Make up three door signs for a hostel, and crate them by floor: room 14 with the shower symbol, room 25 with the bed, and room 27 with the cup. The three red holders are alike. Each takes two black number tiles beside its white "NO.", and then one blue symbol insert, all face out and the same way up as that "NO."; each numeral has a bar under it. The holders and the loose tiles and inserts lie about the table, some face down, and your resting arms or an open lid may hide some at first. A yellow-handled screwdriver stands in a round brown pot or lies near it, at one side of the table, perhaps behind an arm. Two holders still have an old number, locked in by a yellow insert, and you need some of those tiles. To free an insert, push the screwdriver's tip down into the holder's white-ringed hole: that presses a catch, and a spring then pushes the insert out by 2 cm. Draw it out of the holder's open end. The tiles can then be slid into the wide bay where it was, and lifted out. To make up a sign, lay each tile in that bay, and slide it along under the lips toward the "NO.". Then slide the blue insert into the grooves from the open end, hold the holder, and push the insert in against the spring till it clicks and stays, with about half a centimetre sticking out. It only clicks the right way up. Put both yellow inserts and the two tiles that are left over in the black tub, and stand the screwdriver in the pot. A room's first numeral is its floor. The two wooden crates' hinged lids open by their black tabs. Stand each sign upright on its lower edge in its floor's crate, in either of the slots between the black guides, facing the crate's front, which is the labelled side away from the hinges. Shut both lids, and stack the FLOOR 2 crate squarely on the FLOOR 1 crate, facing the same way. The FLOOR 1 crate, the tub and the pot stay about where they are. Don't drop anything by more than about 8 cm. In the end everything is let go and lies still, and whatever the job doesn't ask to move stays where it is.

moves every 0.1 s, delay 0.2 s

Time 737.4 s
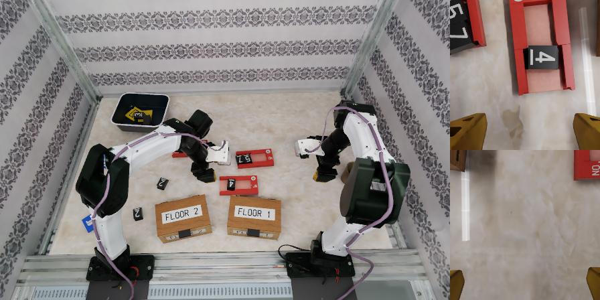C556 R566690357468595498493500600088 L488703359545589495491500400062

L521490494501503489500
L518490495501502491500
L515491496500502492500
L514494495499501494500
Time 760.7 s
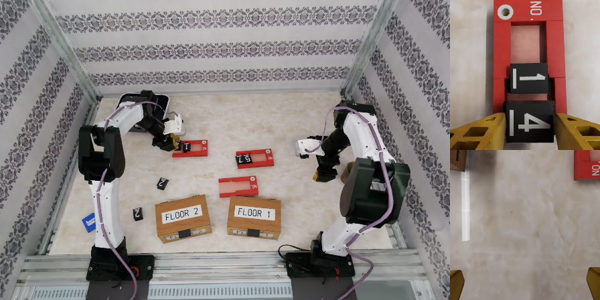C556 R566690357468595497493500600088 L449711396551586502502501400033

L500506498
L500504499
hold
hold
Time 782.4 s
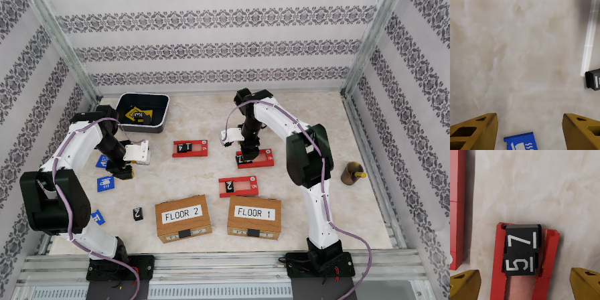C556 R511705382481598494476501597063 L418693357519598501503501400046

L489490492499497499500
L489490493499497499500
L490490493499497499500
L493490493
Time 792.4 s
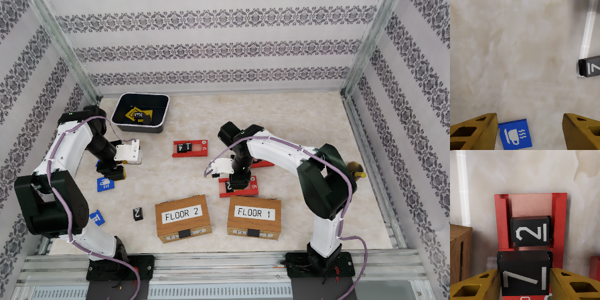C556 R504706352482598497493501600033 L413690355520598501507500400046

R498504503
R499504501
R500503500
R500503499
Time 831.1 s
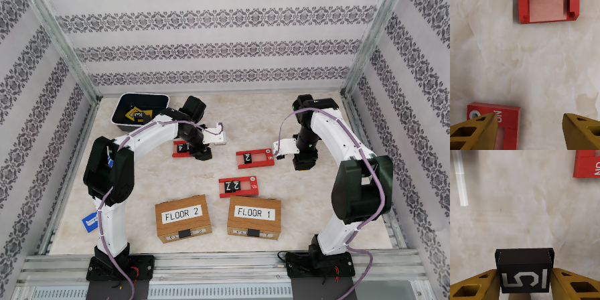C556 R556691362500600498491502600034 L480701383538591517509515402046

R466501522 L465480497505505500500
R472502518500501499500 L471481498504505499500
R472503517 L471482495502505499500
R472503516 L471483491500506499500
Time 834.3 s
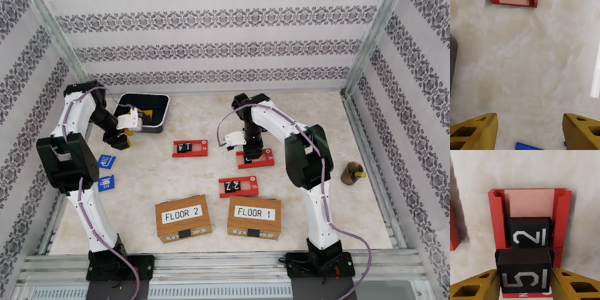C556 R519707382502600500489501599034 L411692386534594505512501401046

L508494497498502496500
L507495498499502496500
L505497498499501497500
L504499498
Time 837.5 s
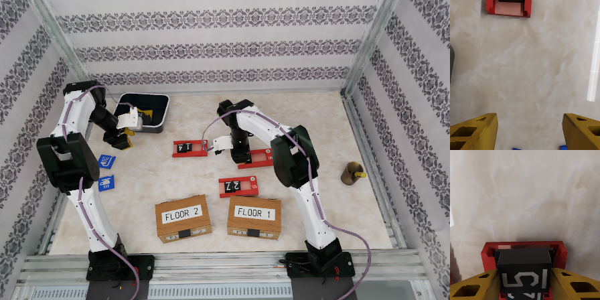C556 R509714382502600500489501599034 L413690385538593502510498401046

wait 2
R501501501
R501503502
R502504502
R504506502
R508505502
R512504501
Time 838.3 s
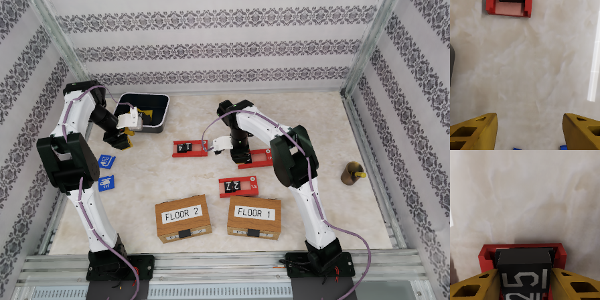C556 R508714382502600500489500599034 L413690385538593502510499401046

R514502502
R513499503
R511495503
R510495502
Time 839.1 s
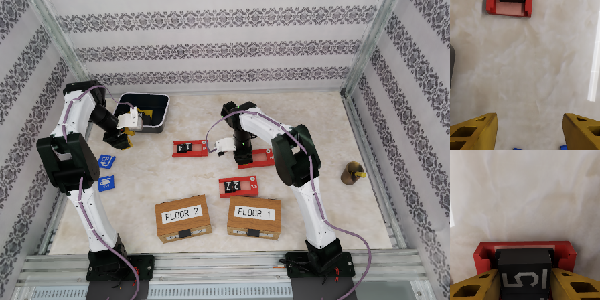C556 R511717382501600499489501599033 L413690386538593503510499401046

R513499500
R512499500
R512499499
R512499499
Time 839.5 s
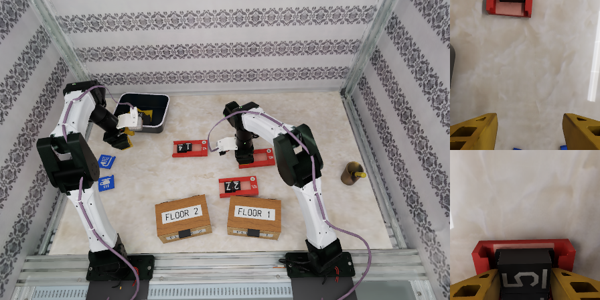C556 R512717383500600499490501600033 L413690386538593503510499401046

R511500499
R509499499
R508499499
R508499499
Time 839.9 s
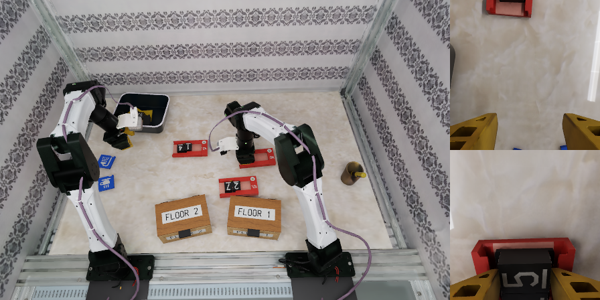C556 R513717383499600499491501600033 L413690386538593503510499401046

R507499499
R505499499
R504499498
R504499498
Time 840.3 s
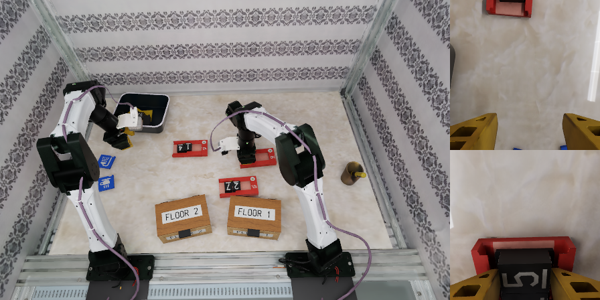C556 R514717383499600499490501600033 L413690386538593503510499401046

R504500498
R503499499
R502499499
hold
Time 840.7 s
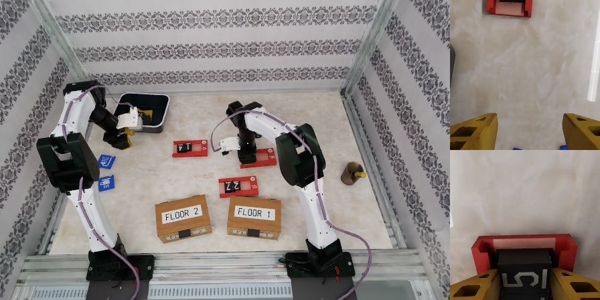C556 R515717383500600499490501600033 L413690386538593503510499401046

hold
R497499498499499499500
R493499497499498499500
R490499498
R488498498
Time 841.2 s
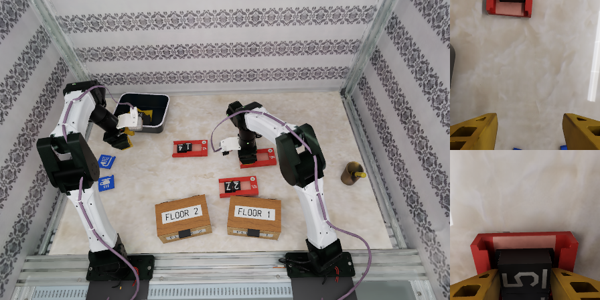C556 R515717383501600500490501600034 L413690386538593503510499401046

R489498499499498500522
R486499500500498502522
R484498501500498503514
R483499502501498504500
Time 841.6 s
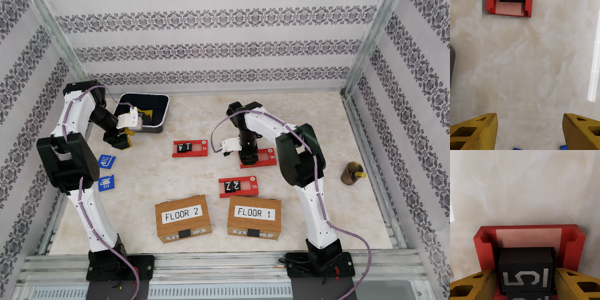C556 R517717382504600499490502599047 L413690386538593503510499401046

R483499502500498504500
R482499502500498504500
R489499504501498504500
R498499503500498503500
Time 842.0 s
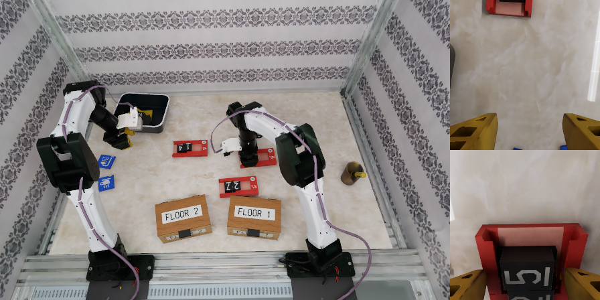C556 R516717382505600499490502599054 L413690386537593503510499401046

R505499503500499503500
R507500503500500503500
R508500503500500503500
R510500502500501503500
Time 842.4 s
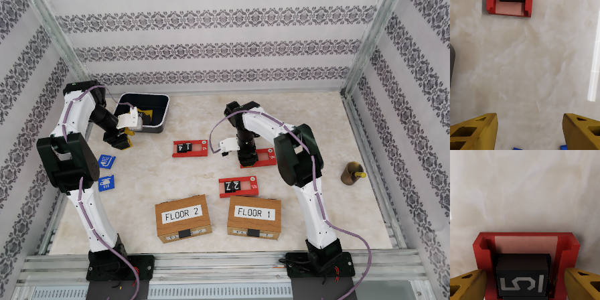C556 R515717383504600500487501599054 L413690386537593503510499401046

R510499502500501503500
R512499501500502503500
R513499501500502503500
R512499500500502502500
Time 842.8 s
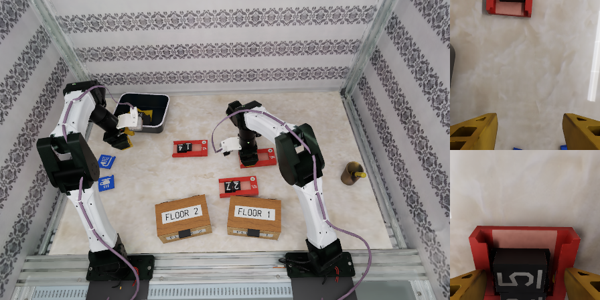C556 R516717383504600499486501599054 L413690386537593503510499401046

R509499500
R507499499
R507499499
R507499499
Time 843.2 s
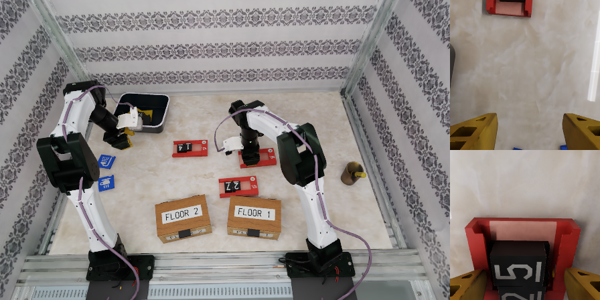C556 R518717384503600499487502599054 L413690386537593503510499401046

R506499499
R503499499
R500499500
hold
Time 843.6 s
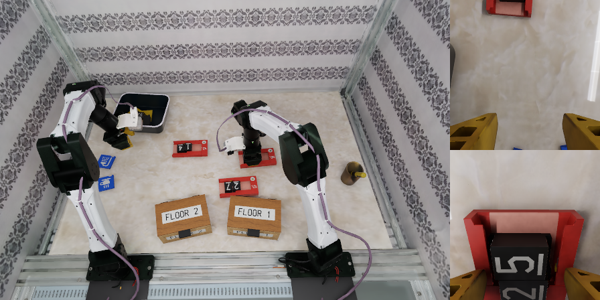C556 R520717384503600499488501599054 L413690386537593503510499401046

hold
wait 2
R499499500500500501473
R499500500500500501473
R498499499500500501486
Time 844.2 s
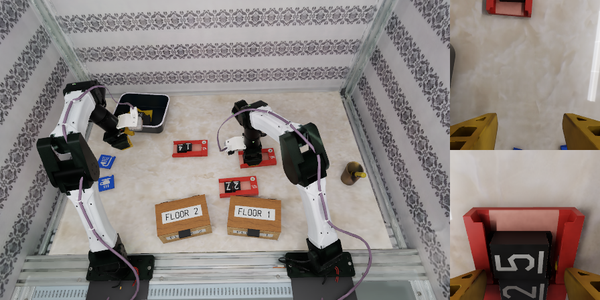C556 R520717384503600499488501599048 L413690386537593503510499401046

R498499500500500501494
R498499500500500501494
R498499500500500501495
R498499500500500501505
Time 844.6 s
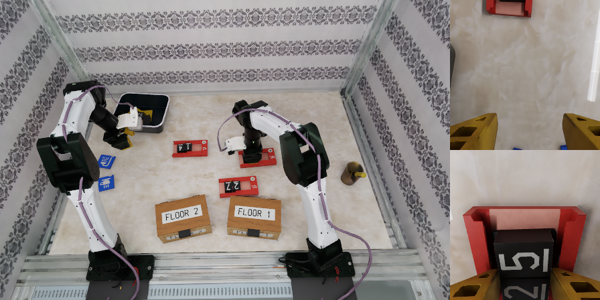C556 R520717384502600499488502599033 L413690386537593503510499401046

R498499500
R498499500
R498499500
R498499500500500501522
R498499500500500501522
R499499500501500500513
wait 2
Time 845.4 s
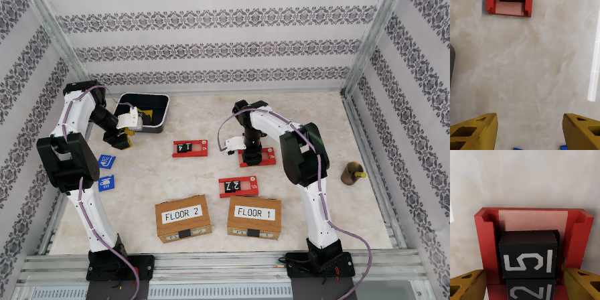C556 R519717383501600498488502599054 L413690386537593503510499401046

R501500502
R495500501
R490500499
R488499499
R486499499
R485500499
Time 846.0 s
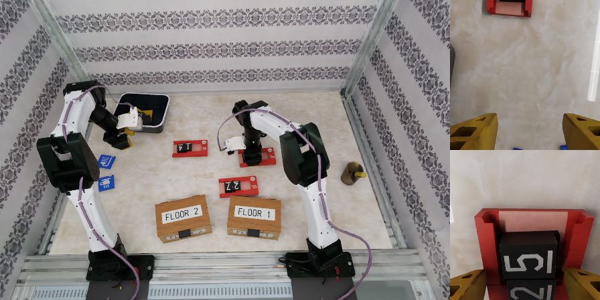C556 R519717383501600498489502599054 L413690386537593503510499401046

R487500502
R488499504
R487499505
R487500504
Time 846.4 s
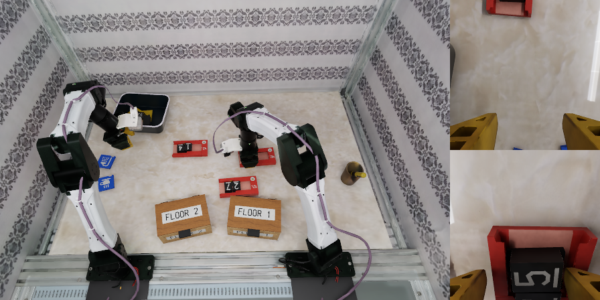C556 R516716382501600499488502599054 L413690386537593503510499401046

R491503502
R495506501
R497507501498500497500
R498507501498500497500
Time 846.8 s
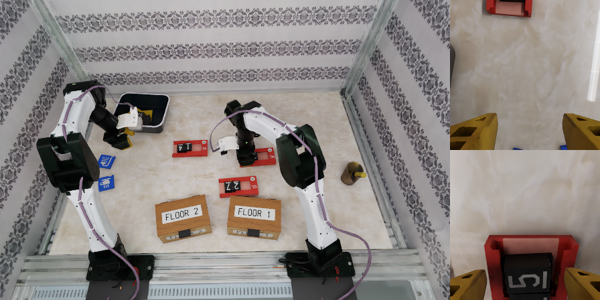C556 R513715382499600501488499599054 L413690386537593503510499401046

R499507499498500497500
R501506497498500497500
R501502498
hold
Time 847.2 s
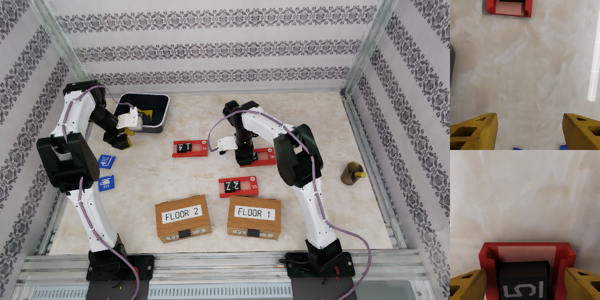C556 R512716383500600500488500599054 L413690386537593503510499401046

hold
hold
hold
hold
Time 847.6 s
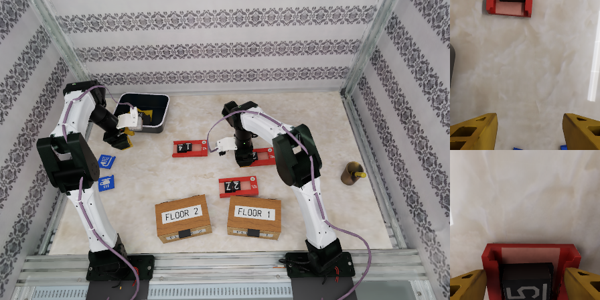C556 R512716383501600499488501599054 L413690386537593503510499401046

hold
R500501500500500501473
R500501500500500501473
R500501500500500500486
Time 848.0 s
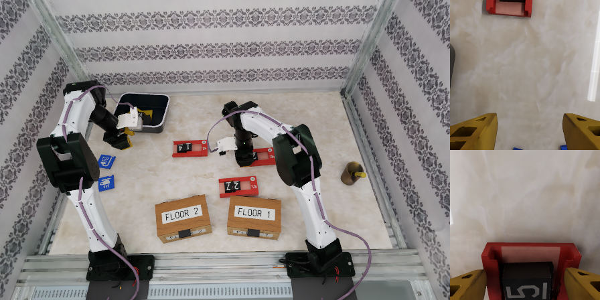C556 R512716383502600499488501599042 L413690386537593503510499401046

R500501500500500501495
R500501500500500501495
R500501500500500501495
R500499500500500500505
R501496500
R501494500
R501492500
R500492500
R500492500
R500492500
R500492500
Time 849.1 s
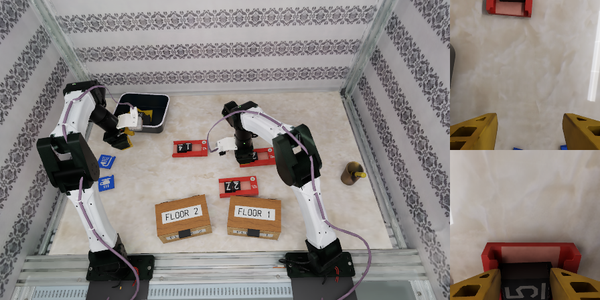C556 R512716383502600499488501599033 L413690386537593503510499401046

R500493500
R500494501
R500495500
R500496500
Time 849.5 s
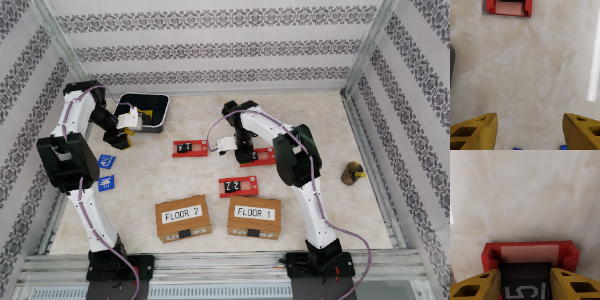C556 R512716383502600499488502599033 L413690386537593503510499401046

R500497500
R500497500
R500497501
R500497501
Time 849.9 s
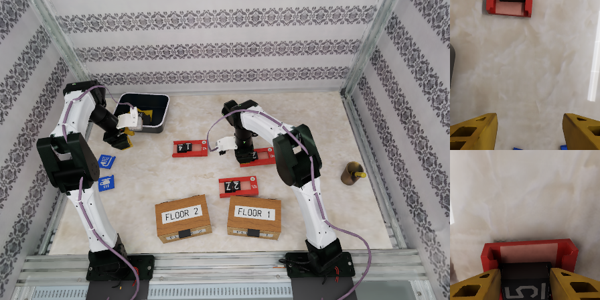C556 R512715382502600498488502599033 L413690386537593503510499401046

R500497501
R500498501
R500498501
R500498501
R500498501
R500498501
R500501501
R500505501
R500505501
R500505501
R500505501
R501505504
R502505506
R502504505
R501504504
R501504504
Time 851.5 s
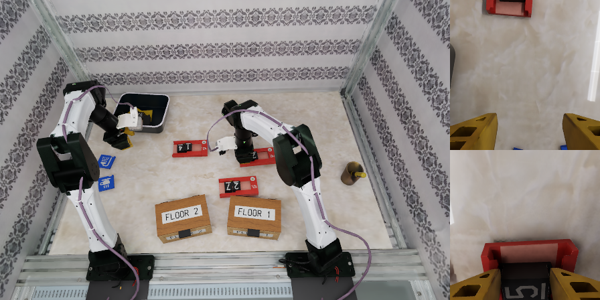C556 R512715383502600499488502599033 L413690386537593503510499401046

R501504504
R501501504
R501497504
R500497503
R499497503
R499498502
R500499501
hold
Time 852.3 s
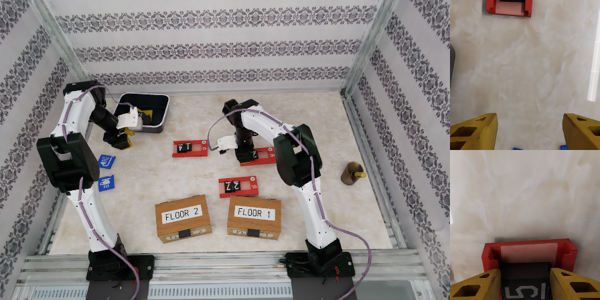C556 R512715383502600499488501599033 L413690386537593503510499401046

hold
hold
hold
hold
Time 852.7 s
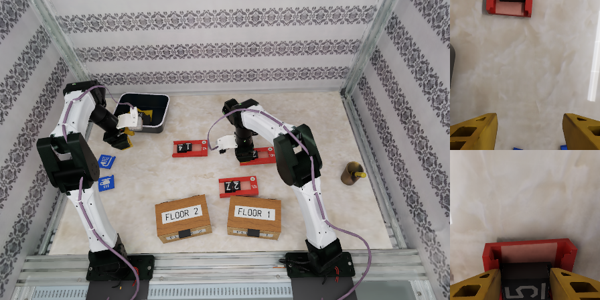C556 R512714384501600500488500599033 L413690386537593503510499401046

R501502498
R501502498
R501505498
R501509498
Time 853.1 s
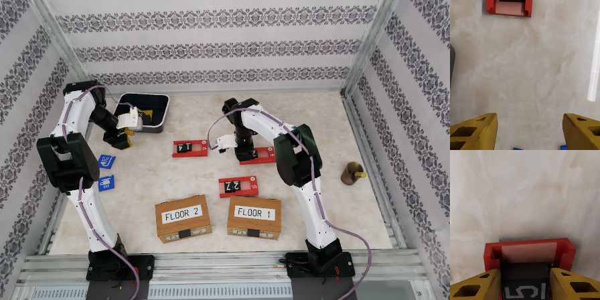C556 R512714384501600500488500599033 L413690386537593503510499401046

R501510498
R501510498
R501510498
R501510500499502499500
R501510503499503499500
R500509503499503499500
R500506503
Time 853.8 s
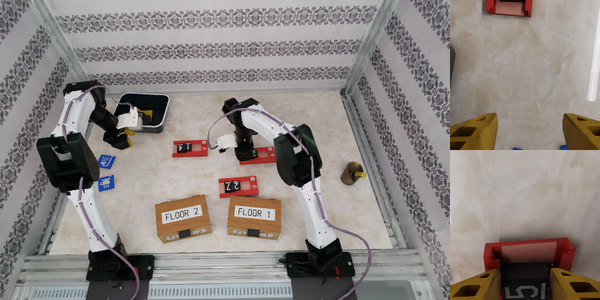C556 R512714384502600500488501599033 L413690386537593503510499401046

R499502503
R499499503
R499496503
R499492502
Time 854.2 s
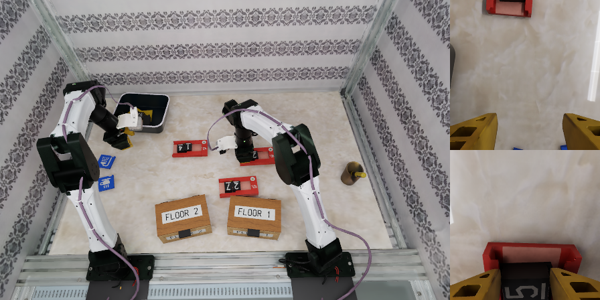C556 R512716384502600498488502599033 L413690386537593503510499401046

R499494501
R501496499
R501498498
R501498498
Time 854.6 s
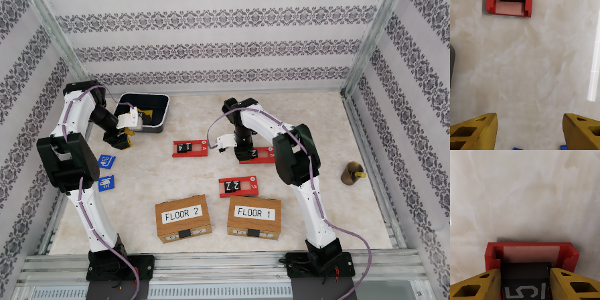C556 R512715385501600500489500599033 L413690386537593503510499401046

R501499498
R501499499
R500499499
hold
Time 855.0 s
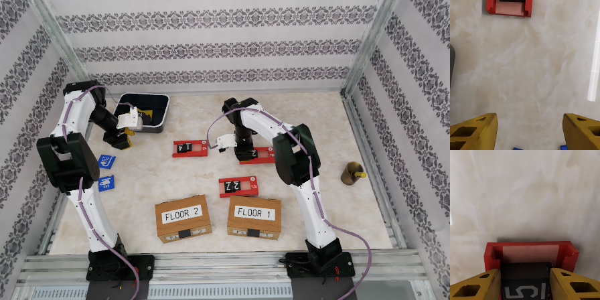C556 R512715385502600499490501599033 L413690386537593503510499401046

hold
hold
hold
R500503500
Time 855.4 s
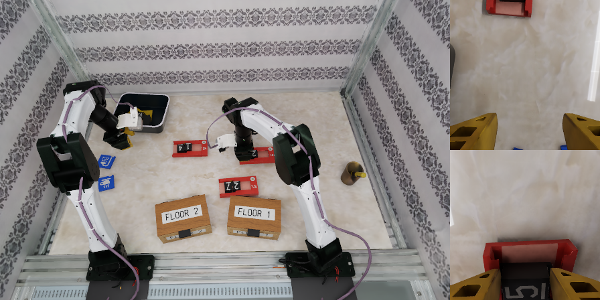C556 R512714385502600499491501600033 L413690386537593503510499401046

R500507500
R500507500
R500507500
R500506500
R500506502500501500500
R500506503500502500500
R499506504500503500500
R499506506500504501500
R499504506500503501500
R499501506
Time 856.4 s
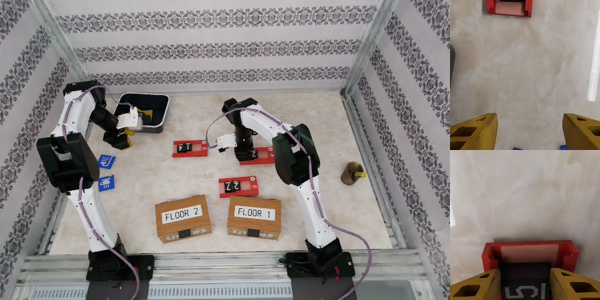C556 R512716385502600498493502600033 L413690386537593503510499401046

R499500505
R499500503
R500498502
R500495501
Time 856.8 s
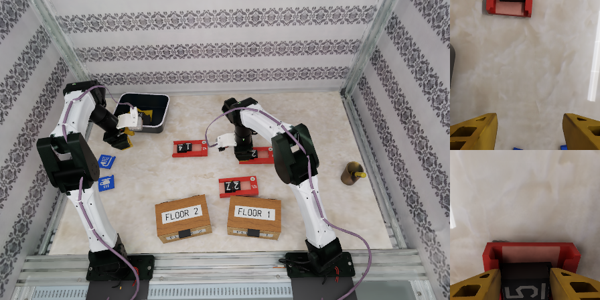C556 R512716386502600499494501600033 L413690386537593503510499401046

R500495501
R501496499
R501499498
R501500498
